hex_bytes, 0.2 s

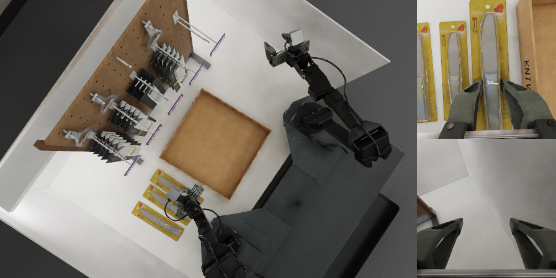R 249 1164 421, -41 56 72, 89 9 44, 68. L -105 1361 -165, -34 91 23, 57 1 82, 28. Camera 1436, 0 100 5, 100 0 0

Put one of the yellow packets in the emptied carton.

8008008008008008000008138157BC7E77F17F8FFF
